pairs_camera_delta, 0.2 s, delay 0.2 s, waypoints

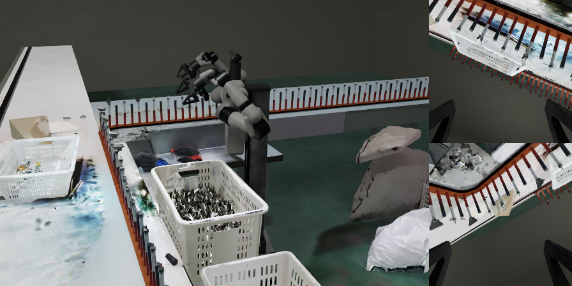R -200 -387 2445, -78 61 15, -22 -4 -98, 89. L -158 -219 1978, -78 61 14, 39 65 -66, 90. Base. Camera 1039, 0 -94 -34

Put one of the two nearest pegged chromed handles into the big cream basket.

base forward=+17 left=-11 turn_left=-0.6
